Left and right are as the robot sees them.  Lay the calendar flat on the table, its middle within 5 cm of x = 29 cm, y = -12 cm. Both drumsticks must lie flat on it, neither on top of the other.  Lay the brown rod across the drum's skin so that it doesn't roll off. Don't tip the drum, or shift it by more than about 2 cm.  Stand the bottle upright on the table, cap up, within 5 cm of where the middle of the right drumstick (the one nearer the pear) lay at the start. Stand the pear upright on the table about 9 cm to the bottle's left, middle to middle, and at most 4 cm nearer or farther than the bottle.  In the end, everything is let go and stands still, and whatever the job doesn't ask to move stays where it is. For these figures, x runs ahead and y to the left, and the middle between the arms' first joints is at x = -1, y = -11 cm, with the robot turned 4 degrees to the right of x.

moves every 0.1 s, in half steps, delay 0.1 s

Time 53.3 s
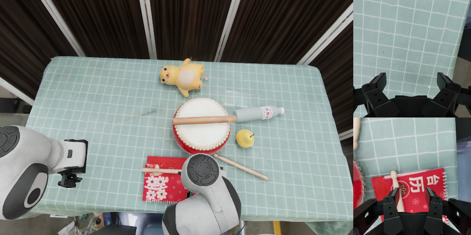C568 R517691261501600498480498402045e545541196 L417673273500600499508499400085e412542179

R596492498506512502500
R596492506506512502500
R595494518506510502500
R593494528506510504500
R590496536504510502500
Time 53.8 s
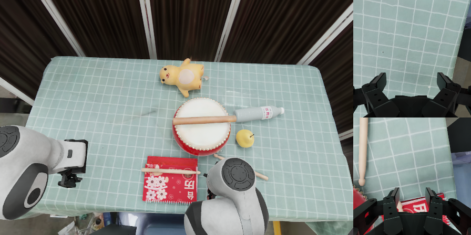C568 R535690260501600498472498404045e548539190 L417673273500600499508499400085e412542179

R588498544504510502500
R584500555504510502500
R583500563504508500500
R579508569502508500500
R573516567500506500500
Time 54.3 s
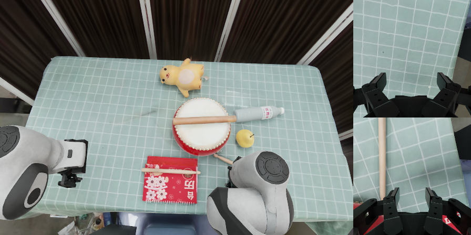C568 R552688265500600500465500406045e551539191 L417673274500600500508500400085e412542179

R563522562498506502500
R554526554
R542524546498502500500
R534528541
R525530535
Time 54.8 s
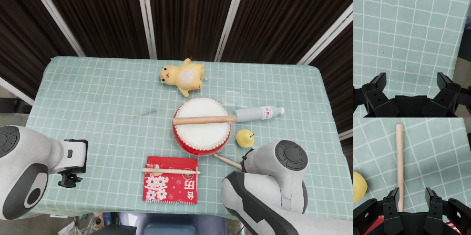C568 R562689272500600500460500408045e554540197 L417674274500600500509500400085e412542179

R521532533500500500500
R519532531
R519530533
R521530533502500500500
R521530533
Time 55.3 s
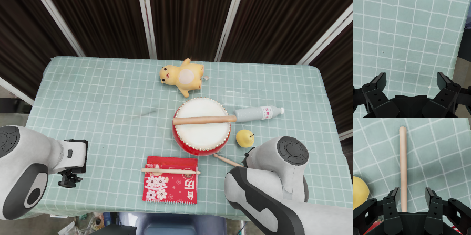C568 R565692274499600499459499409045e556542202 L417674274500600500509500400085e412542179

R519526531
R515524529
R513520525
R511518526
R511516524
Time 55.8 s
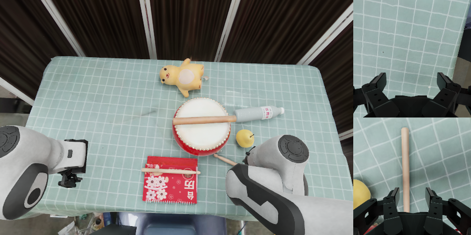C568 R566694274499600498458498409045e557542205 L417674274500600500509500400085e412542179

R511514524
R509514520
R505512514
R500508508
R498502504
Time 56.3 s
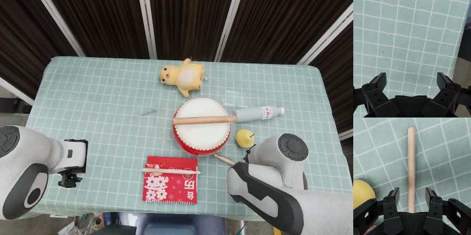C568 R567695277500600500459500409045e558543208 L417674274500600500509500400085e412542179

hold
R498494500
R498494498
R498494498
R498494496
R498494496
R500494496
R500494496
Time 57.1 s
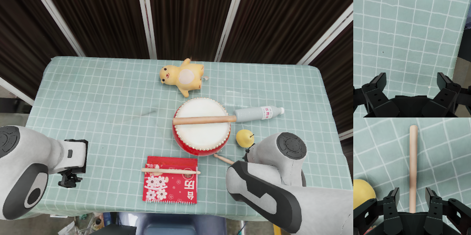C568 R567696278500600500460500408045e558544209 L417674273500600500509500400085e412542179

R500496496
R500496496
R498498494
R498500494
R498500492
R498500494
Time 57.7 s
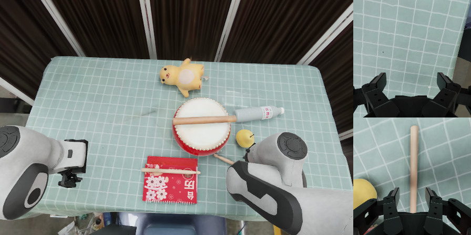C568 R567695278500600500460500408045e558544208 L417674273500600500509500400085e412542179

hold
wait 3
R502518498
R504532498
R504536498500502500500
R504542504
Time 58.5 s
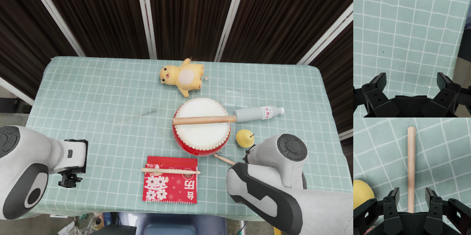C568 R567696276500600499460499409045e558544208 L417674273500600500509500400085e412542179

R504546508
R502544510
R502538510
R500536512
R501534514
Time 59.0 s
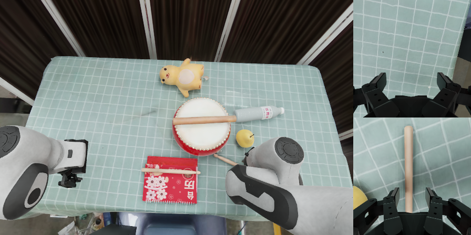C568 R567701275500600499459499409045e559545212 L417674273500600500509500400085e412542179

R501536516
R503536516
R503532516
R503528518
R503522518
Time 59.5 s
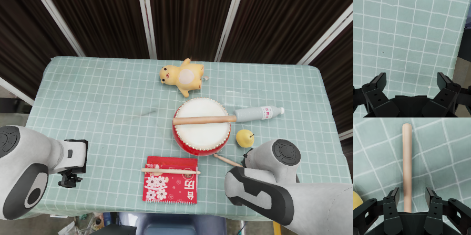C568 R567703275500600499459499409045e560547215 L417674273500600500509500400085e412542179

R503518520
R503518520
R503516520
R503516516
R500514512500502500460
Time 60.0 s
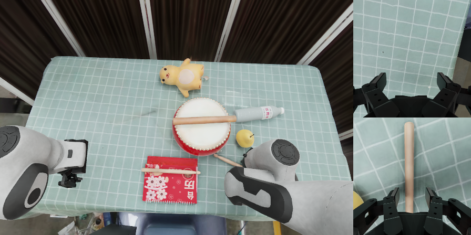C568 R568705276500600500459500409045e560547217 L417674273500600500509500400085e412542179

R500510506500502500460
R500504504500500500460
R500498500500500500468
R500496500500500500478
R502496500500500500485
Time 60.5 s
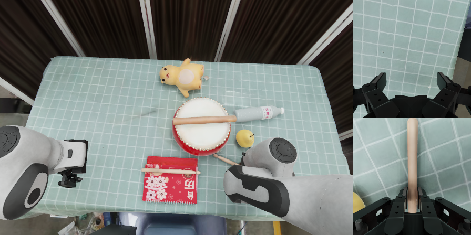C568 R567706277500600500459500409015e560549219 L417674273500600500509500400085e412542179

R502496498500500500485
R500498498500500500485
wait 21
R500470490500496500490
R499442480500492500490
R474414457500484500490
R449394436500478500490
R427412427500480500490
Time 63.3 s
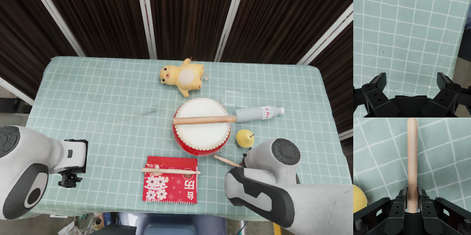C568 R566700275500600500462500407015e559546212 L417674274500600500509500400085e412542179

R415436427500482500490
R411460432498484500490
R430480447496488502490
R428490457496492502490
R424496463496492502490
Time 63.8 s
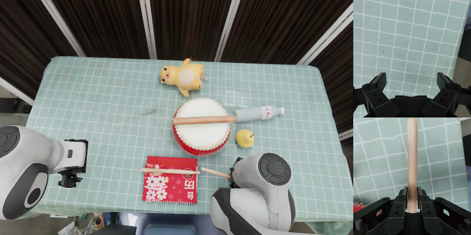C568 R552691265501600501473501404015e552540193 L417674274500600500509500400085e412542179

R412498464496492502490
R425498469498494500490
R421498473498494500490
R417498477498494502490
R407500480498492502490
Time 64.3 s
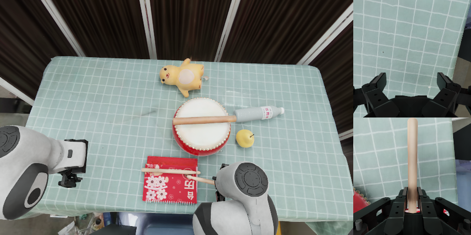C568 R538691259501600501479501402015e548539189 L417674274500600500509500400085e412542179

R421500485498494502490
R417500489498494502490
R412500496498494502490
R398500502498492502490
R410502506496494502490
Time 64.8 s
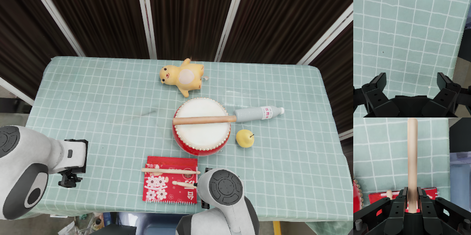C568 R525690256501600502485502401015e546539188 L417674274500600500509500400085e412542179

R406508508494494502490
R404514508494492502490
R394518510492492502490
R408518508492494502490
R408528510492494502490
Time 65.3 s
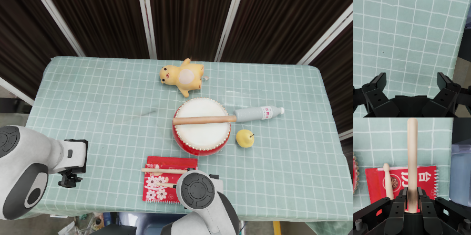C568 R510690256501600504491504400015e543540190 L417674274500600500509500400085e412542179

R416536509492494500490
R420540509492494500490
R428538507492496502490
R444542508492498504490
R460544510492500504490
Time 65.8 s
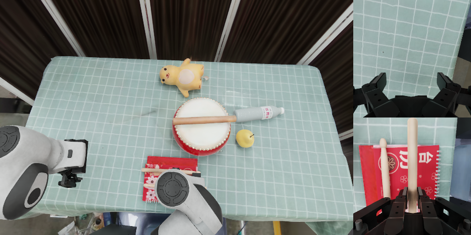C568 R499693257502600503496503400015e541542199 L417674274500600500509500400085e412542179

R470542509494502504490
R476540511496502504490
R478538511
R480534511
R480534511
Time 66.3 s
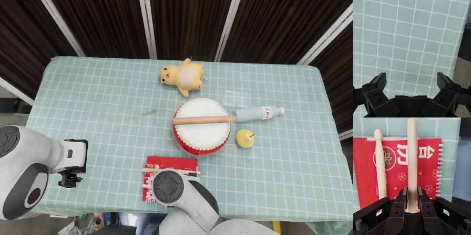C568 R497698257502600501496502400015e540544206 L417674274500600500509500400085e412542179

R480534511
R480532511
R480528511
R482522511
R482518511
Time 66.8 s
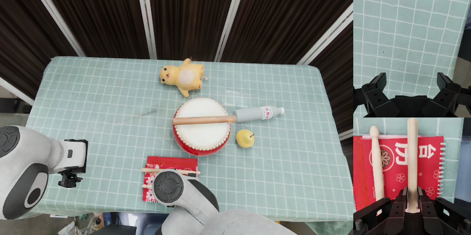C568 R496701256501600501496501400015e540546210 L417674274500600500509500400085e412542179

R483514513
R483514513
R483514513
R486514509498502502521
R490512506498500502521
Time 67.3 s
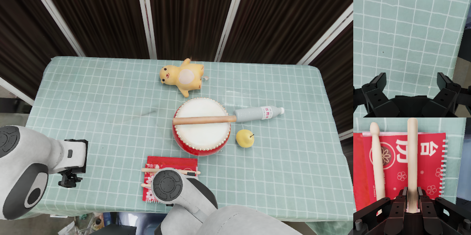C568 R495702257501600501496501400015e539546212 L417674274500600500509500400085e412542179

R494508502498500500521
R498502502498500500512
hold
R502496500
R504496498
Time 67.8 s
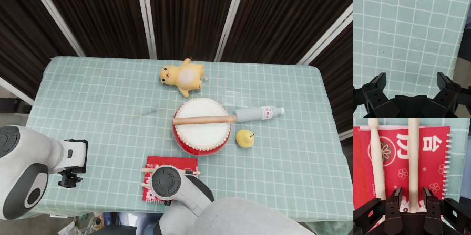C568 R494703258500600500495500400036e538548215 L417674274500600500509500400085e412542179

R504496498
R504496498
R504496498
R504496498
R504496498
R504496498
R506496498
R506496498
R506496498
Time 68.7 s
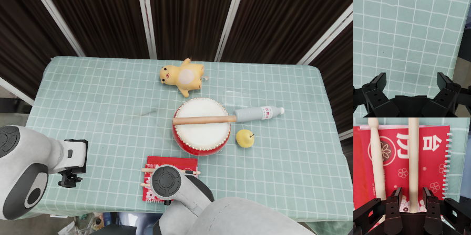C568 R494703258499600500495500400036e539548215 L417674274500600500509500400085e412542179

R504496498
R504496496
R504498496
R502500496
R502500498
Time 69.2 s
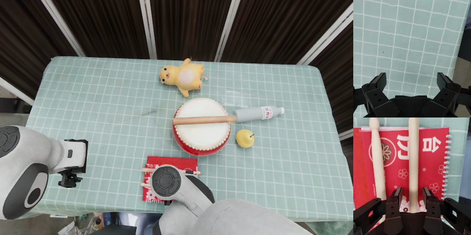C568 R494703258500600500495500400036e539547214 L417674274500600500509500400085e412542179

hold
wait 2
R504472502
R508444502
R538410506502500500540
R569386513504498500540
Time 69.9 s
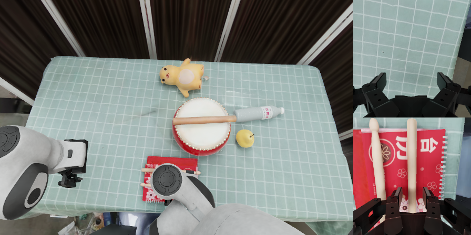C568 R494700258499600498495498400037e540546210 L417674274500600500509500400085e412542179

R593396514506498498540
R605414514506498496537
R604436510506498496528
R576460505504498498518
R574470507502498500509
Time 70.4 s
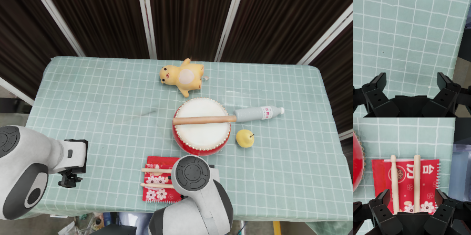C568 R509684260500600499495499400080e543540188 L417674274500600500509500400085e412542179

R576476509
R589476512
R573480511
R573478515
R573478519
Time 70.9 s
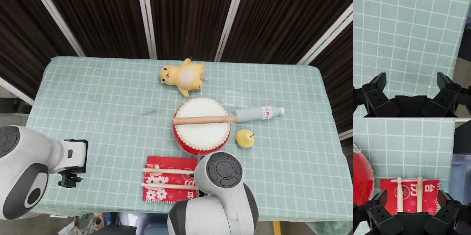C568 R524680262500600499495499400085e546539180 L417674274500600500509500400085e412542179

R583474525
R569480521
R571478529
R572478537
R580474547
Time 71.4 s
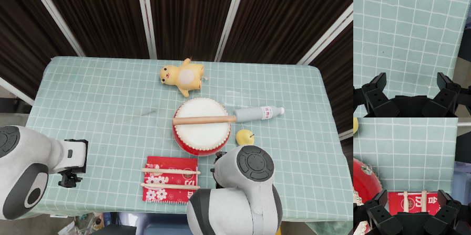C568 R536676265499600500495500400085e547539176 L417674274500600500509500400085e412542179

R564478543
R562478554
R561478562
R567478573
R555486566
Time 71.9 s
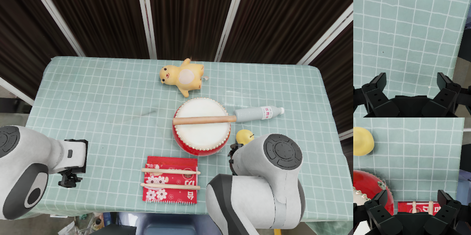C568 R548671272499600501495501400085e549539177 L417674274500600500509500400085e412542179

R555490572
R555492580
R560490590
R549494578
R553500582
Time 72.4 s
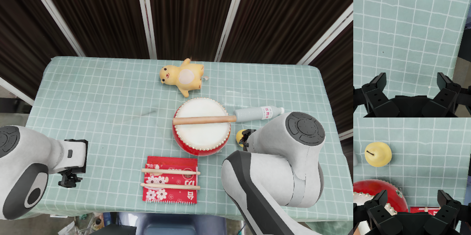C568 R557667282499600502495502400085e551539183 L417674274500600500509500400085e412542179

R556504586
R562504594
R553508580
R553528578
R551544572
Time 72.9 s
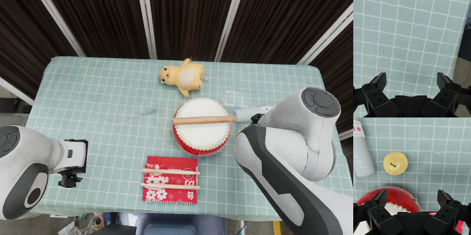C568 R566665295498600502495502400085e554540195 L417674274500600500509500400085e412542179

R549554570
R547554568
R538544558
R530544549
R524542541
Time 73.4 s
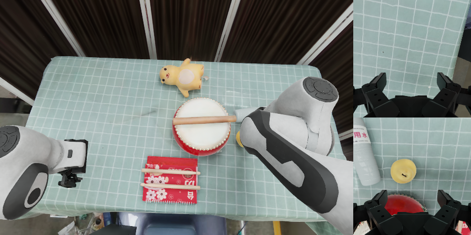C568 R571671301498600499495498400085e557542204 L417674274500600500509500400085e412542179

R521542535504498494500
R521540531504498494500
R521538529504500494500
R519536529504500496500
R519536529504500496500
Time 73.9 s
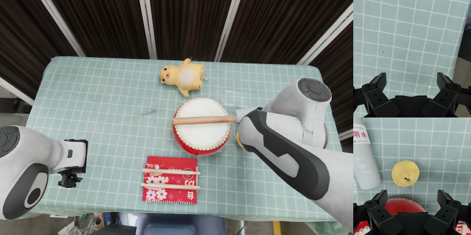C568 R571676303498600498495498400085e558544209 L417674274500600500509500400085e412542179

R519534529504500496500
R519530529504500496500
R519524529504500496500
R517518527504500496500
R517516527504500494500
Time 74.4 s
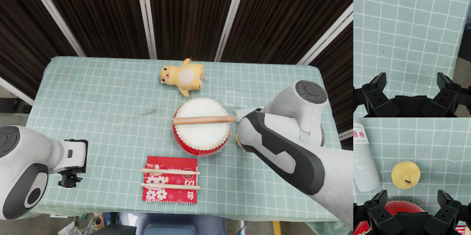C568 R572678303498600498495498400085e559545211 L417674274500600500509500400085e412542179

R517516525504500494500
R515516521
R509512516
R502508510
R498502504
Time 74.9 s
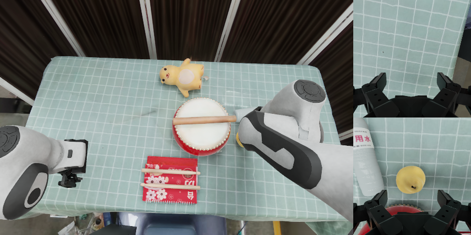C568 R574680306500600500496500400085e560546214 L417674274500600500509500400085e412542179

R496496500
R496494498
R498494496
R500494496
R500496496
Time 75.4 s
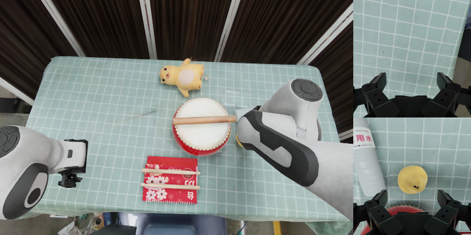C568 R574680307500600500495500400085e560546215 L417674274500600500509500400085e412542179

R500496496
R500496496
R500496496
R500496496
R500496494
R500498494
R500498494
R500500492
R500502492
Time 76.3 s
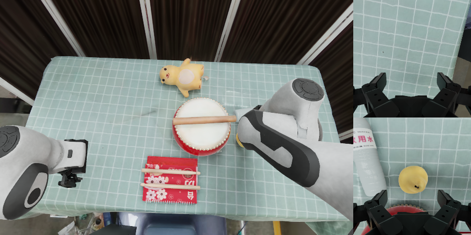C568 R574680307501600500495500400085e560546214 L417674274500600500509500400085e412542179

R500502494
R500500496
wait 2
R502522500
R502546500
R504562502
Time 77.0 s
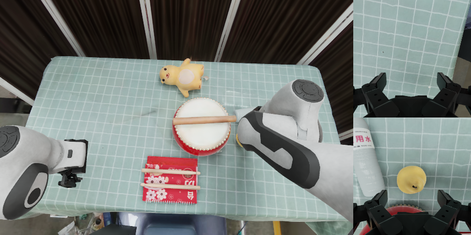C568 R574680306501600500495500400085e560546215 L417674274500600500509500400085e412542179

R504574508
R502576512
R503572516
R501566516
R501558518
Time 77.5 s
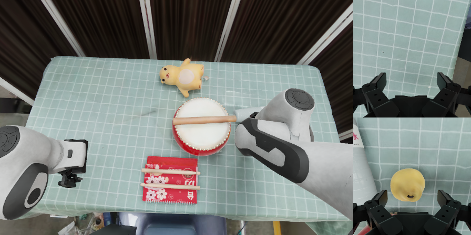C568 R574690304500600499495499400085e561549219 L417674274500600500509500400085e412542179

R501548518
R501542520
R501538520
R501536520
R501536522
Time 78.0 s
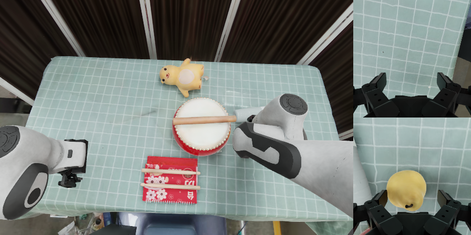C568 R574696304500600499496499400085e562551223 L417674274500600500509500400085e412542179

R501534522
R501528522
R503524522
R503520522
R503518522
